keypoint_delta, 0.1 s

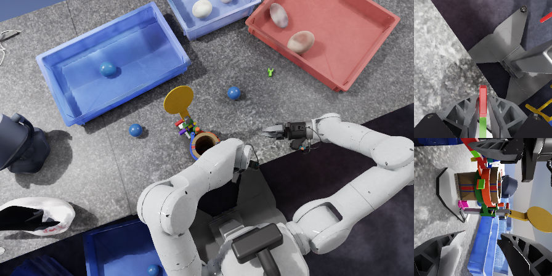R 240 1060 295, -96 26 0, -26 -96 7, 44. L 139 1096 154, 20 98 -3, -25 3 -97, 8. Camera 1257, 0 97 24, 100 0 0

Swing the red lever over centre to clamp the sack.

R500500500499496500501505500 L502500510506500516496500502
